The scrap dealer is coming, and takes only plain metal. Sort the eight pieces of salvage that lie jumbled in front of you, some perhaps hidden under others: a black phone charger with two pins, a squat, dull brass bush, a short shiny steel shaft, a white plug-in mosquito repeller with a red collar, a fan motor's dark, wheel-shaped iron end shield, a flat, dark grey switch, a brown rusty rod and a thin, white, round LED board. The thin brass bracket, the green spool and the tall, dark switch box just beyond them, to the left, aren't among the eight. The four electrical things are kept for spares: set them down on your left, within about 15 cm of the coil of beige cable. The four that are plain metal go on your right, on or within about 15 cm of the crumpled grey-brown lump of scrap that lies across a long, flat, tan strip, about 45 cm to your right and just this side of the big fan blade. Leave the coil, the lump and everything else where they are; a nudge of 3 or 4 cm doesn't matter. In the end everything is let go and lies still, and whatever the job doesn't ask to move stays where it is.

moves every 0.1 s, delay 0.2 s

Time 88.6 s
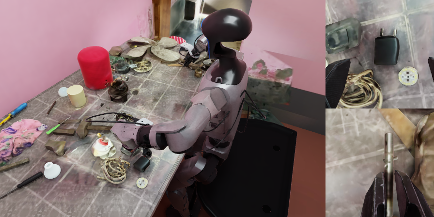C544 R531683528461587529560501580010e573638480 L477669371521594528578501438081e507609337

R501498502
R500498501
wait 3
R501506501
R501512501
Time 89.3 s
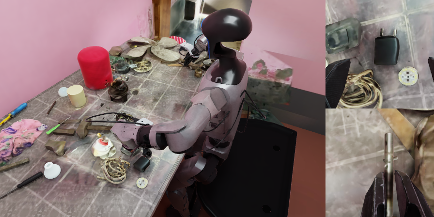C544 R531683528460587529560501580010e572638480 L477669371521594528578501438081e507609337

R501517501
R500515499
R501514500
R501515500
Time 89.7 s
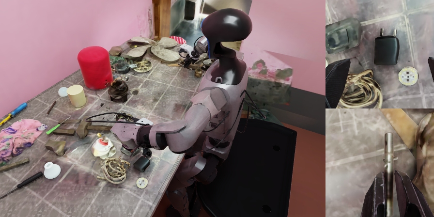C544 R531687528460587529559500580010e572639479 L477669371521594528578501438081e507609337

R501515500
R500512500
R500507500500500500514
R498503499500500500513
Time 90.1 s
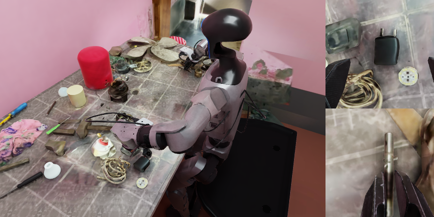C544 R531691529461587529560500580010e571641479 L477669371521594528578501438081e507609337

R498501499500500500510
R499502499
R498502498
R498502499
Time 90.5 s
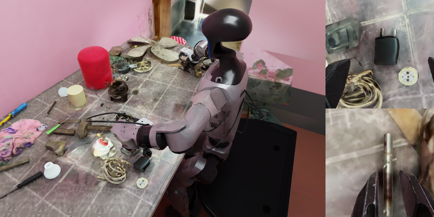C544 R531691529461587530560499580021e571641478 L477669371521594528578501438081e507609337

R501489496
R503475495
R498458484500500501517
R490448476499500501517
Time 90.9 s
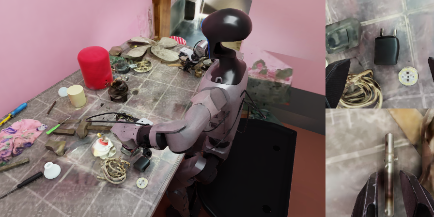C544 R532690528462588530560499580021e571641479 L477669371521594528578501438081e507609337

R485446467499500502527
R486446467499501501519
R489457471499500501519
R488467471496498502510
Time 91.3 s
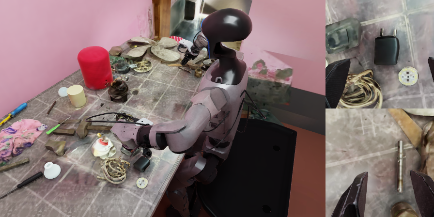C544 R528671521463587533561496579054e574637480 L477669371521594528578501438081e507609337

R490482478495498503505
R494492488496499503500
R498498496
hold
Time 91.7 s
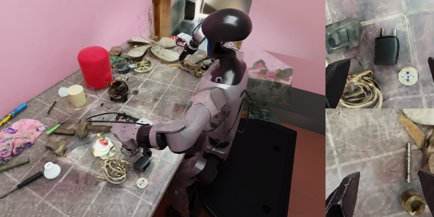C544 R525663514461587530560499580063e575631482 L477669371521594528578501438081e507609337

hold
hold
hold
hold
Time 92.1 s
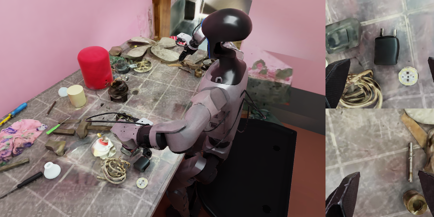C544 R525663514461587530560499580063e575631482 L477669371521594528578501438081e507609337

hold
hold
R499499500e499499500
R494500499500499501500e498500500
R486502498500498503500e495502500
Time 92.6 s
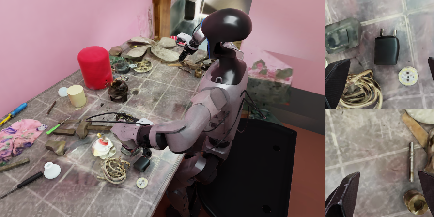C544 R525662514461587529560500580063e575631482 L477669371521594528578501438081e507609337

R478504497500497505500e492504500
R470506496500497507500e490506500
R461505493501494509500e487507500
R454504491502492511500e485507499
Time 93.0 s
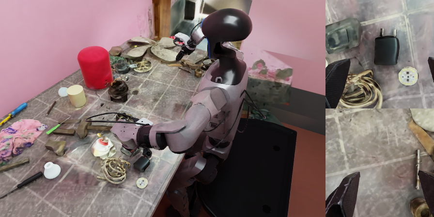C544 R518662513454585528557504582063e572632482 L477669371521594528578501438081e507609337

R447501487504489513500e482508499
R440497481506485515500e480508498
R434491472508480517500e477507497
R430486463511476519500e475506497
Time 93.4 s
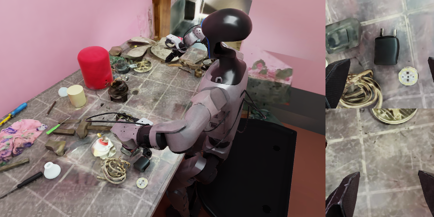C544 R500662509439575524546510588063e567634482 L477669371521594528578501438081e507609337

R429480450513471520500e473505496
R430475436515465521500e471504494
R435471419517459521500e469502493
R445470404519454521500e469500492
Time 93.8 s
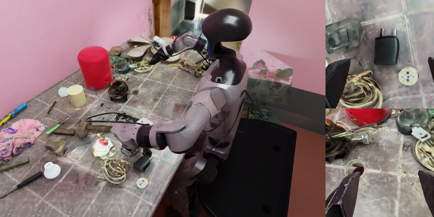C544 R476655493417556509514506599063e558635481 L477669371521594528578501438081e507609337

R460471388521449521500e469498490
R478477377524444521500e469497489
R499485370526439519500e469496487
R521496369529436518500e470494486
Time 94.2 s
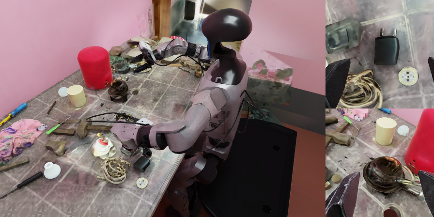C544 R461645459412536468460481590063e547635478 L477669371521594528578501438081e507609337

R542510377532434516500e471492485
R560524392534434514500e473490484
R573537412536434512500e474490483
R581547436538436511500e477489483
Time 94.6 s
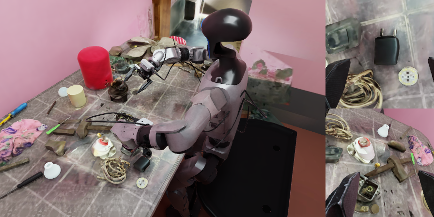C544 R469646422442540429421451537063e538632474 L477669371521594528578501438081e507609337

R582553461539438510500e479489483
R577555485540441509500e481489483
R567553505539445508500e482490483
R555548522538450508500e485490484
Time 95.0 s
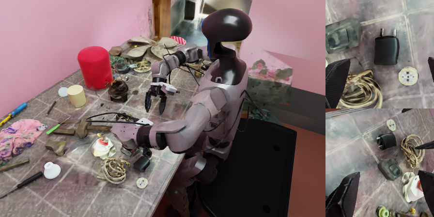C544 R495661403492569429432444453063e530628469 L477669371521594528578501438081e507609337

R543541532536455507500e487490485
R532532537532460506500e489491486
R522525536528465506500e491493488
R514518533523471505500e493495490
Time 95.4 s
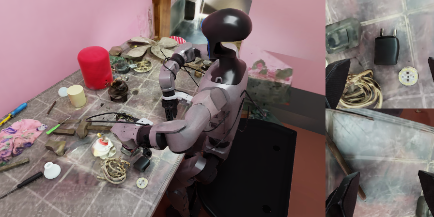C544 R513676411516594469478473406063e525624464 L477669371521594528578501438081e507609337

R509512525518478504500e494496492
R505507516512486503500e496497494
R503504506506492501500e497499496
R502502501502496500500
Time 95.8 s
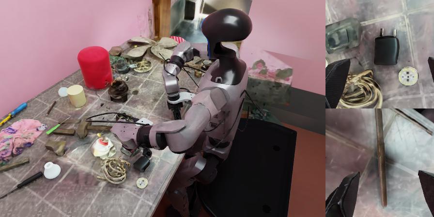C544 R517681422517599498508497400063e523622462 L477669371521594528578501438081e507609337

hold
hold
hold
R498506499501499501469
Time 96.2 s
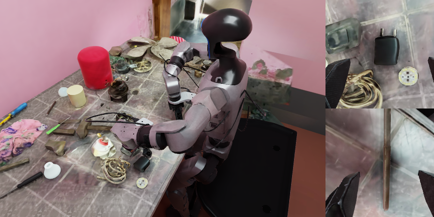C544 R518681423517599502512499401063e522622461 L477669371521594528578501438081e507609337

R497512499501499501469
R496517499500499500480
R496518499
R498512499
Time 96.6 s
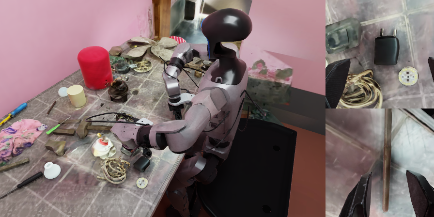C544 R517684423516599503514500401033e522624460 L477669371521594528578501438081e507609337

R500512500
R502514499e499504496
R502515499e499505495
R502513499
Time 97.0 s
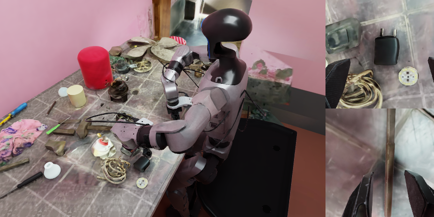C544 R516688423516599502513500401032e522626459 L477669371521594528578501438081e507609337

R501510499
R501507499500500500468
R501504499500500500468
R501502499500499500482
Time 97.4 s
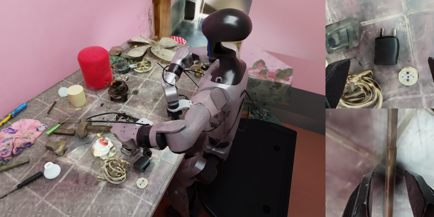C544 R516692423516599503513501401019e522627458 L477669371521594528578501438081e507609337

R502502499501499500490
R502502499501499500490
R502502499500499500490
R502496499
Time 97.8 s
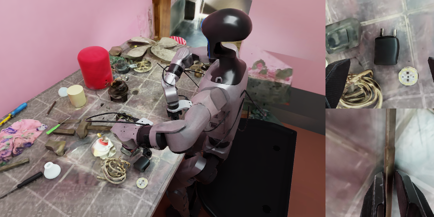C544 R516692423516599503513501401011e522628458 L477669371521594528578501438081e507609337

R502491499
R502479499
R501470498
R501468503499505500490
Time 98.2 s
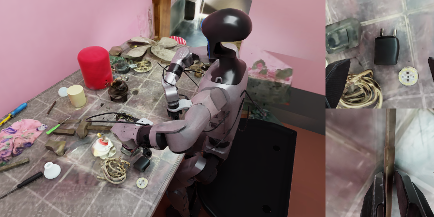C544 R516690424516599504513502401011e522626459 L477669371521594528578501438081e507609337

R502470508499510499490
R501474516499515499490
R500477520498518499490
R500480523498519500490e517478523
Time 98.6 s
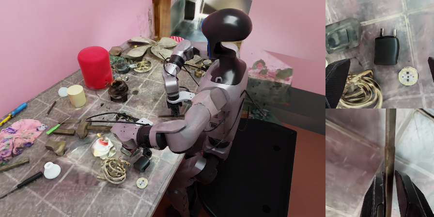C544 R516680428516599502503502400011e524619464 L477669371521594528578501438081e507609337

R499480523498519500490e518477521
R501483520499518500490
R502486519499517499490
R501491510499510499490
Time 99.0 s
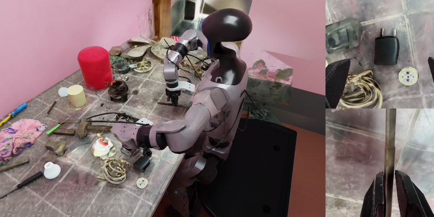C544 R516674437515599498478502402011e530613472 L477669371521594528578501438081e507609337

R500495503499504500490
R500497498
R499498498
R499498498
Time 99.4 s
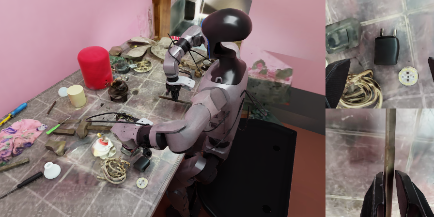C544 R517672440516599496470501405011e533611475 L477669371521594528578501438081e507609337

R498498498
R499498498
R499498499
hold
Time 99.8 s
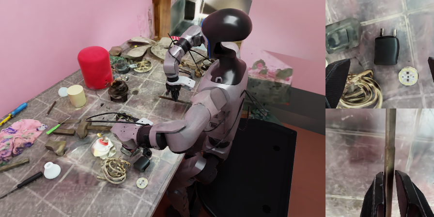C544 R516672440516599496470501405011e533611475 L477669371521594528578501438081e507609337

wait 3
R499500499499502500490e500500500
R496500497496508499490e501501501
R491499494492516499490e503503503
R484498492488526499490e506504505
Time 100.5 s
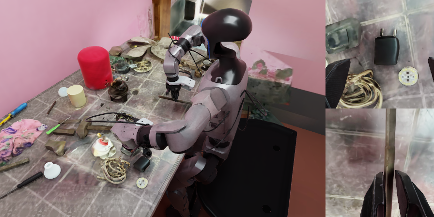C544 R516672439516599494468499405011e534611475 L477669371521594528578501438081e507609337

R476497492484536499490e508506507
R467495495482545499490e510507508
R458493503480552499490e512507509
R450492515480558500490e513507509
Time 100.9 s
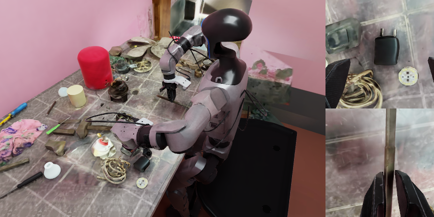C544 R510671436510596473436485425011e536612477 L477669371521594528578501438081e507609337

R445493532480564501490e515507509
R446496550482568500490e517507509
R451499570484572499490e518507509
R464503586487573498490e518506508
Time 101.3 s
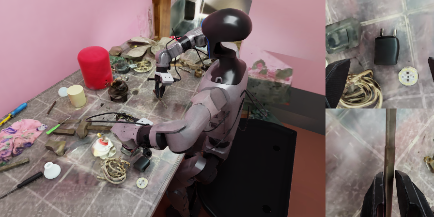C544 R492669443482587454403475492011e542615480 L477669371521594528578501438081e507609337

R481508599489574496490e520505508
R502513604491573493490e520504507
R522517603493571490490e519504506
R541519597494567488490e519502505
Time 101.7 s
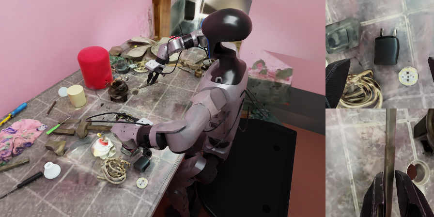C544 R483672474452583474433484573011e548617483 L477669371521594528578501438081e507609337

R557519585494562486490e519501505
R567518570493557484490e518500504
R571516553492551484490e517500503
R570513538492544484490e515499502
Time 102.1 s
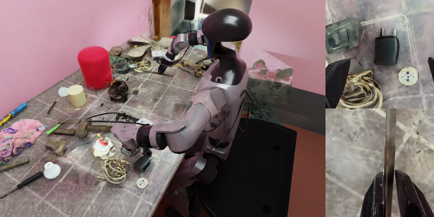C544 R499679504458591504501496600011e555617484 L477669371521594528578501438081e507609337

R566510526493538486490e515499502
R558507516493531487490e513499501
R549504510494525489490e511498501
R537502506495518492490e507498500
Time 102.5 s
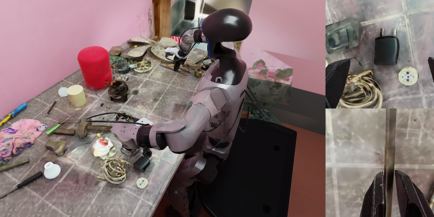C544 R520683514478597511546500589011e560617485 L477669371521594528578501438081e507609337

R527502504497512494490e506499500
R518502503499506496490e504500500
R511501503500503497490
R508500504
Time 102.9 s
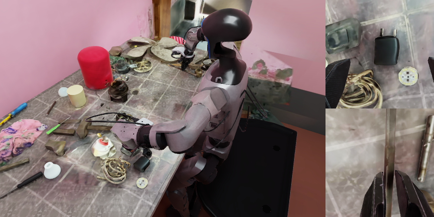C544 R528683515485599508559502581011e562617485 L477669371521594528578501438081e507609337

R508501503
R507501504
R507501504
R506501503
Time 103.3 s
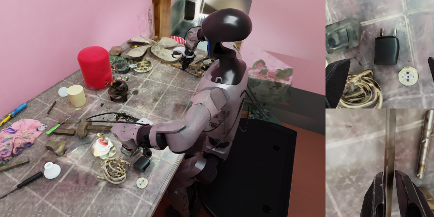C544 R528683515485599508560502580011e562617485 L477669371521594528578501438081e507609337

R505501502
R504501501
R503501501
R502501501
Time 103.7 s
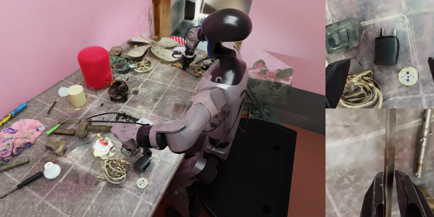C544 R529683515486599509560501580011e562617485 L477669371521594528578501438081e507609337

hold
hold
hold
R500506499
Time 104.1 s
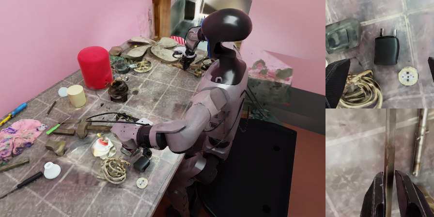C544 R530684516487599509560500580011e562617485 L477669371521594528578501438081e507609337

R500512499
R499516500
R497512500
R498511501
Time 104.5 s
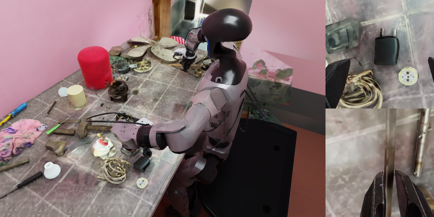C544 R530687515487599509560501580011e562619485 L477669371521594528578501438081e507609337

R499512501
R499512500
R499509501
R499505501500500500514
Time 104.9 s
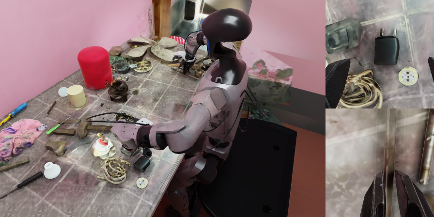C544 R530691515487599509560501580011e561621485 L477669371521594528578501438081e507609337

R499503500500500500513
R499501500500500500511
R498501499
hold
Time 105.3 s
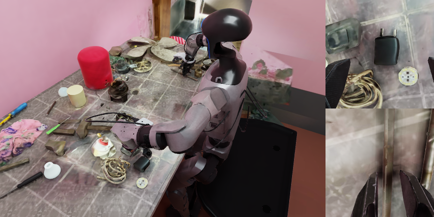C544 R530692516487599509561500579023e560622485 L477669371521594528578501438081e507609337

hold
hold
R500488499
R501475499
